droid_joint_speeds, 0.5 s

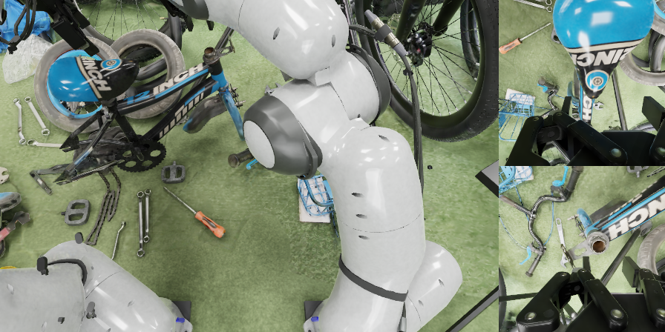R joints 33 33 3 -49 -12 80 41, 599 109 435, 7 -17 -98, 16 97 -16, 48. L joints -34 -20 46 -110 -4 104 77, 505 333 464, 19 -28 -94, 91 41 6, 89. Camera -108 -3 908, 54 0 -84, -1 -100 0

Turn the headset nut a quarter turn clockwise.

[0.00, 0.01, 0.01, 0.02, -0.01, -0.01, 0.00, 0.46, 0.00, 0.00, 0.00, 0.01, 0.00, -0.01, 0.00, 0.00]
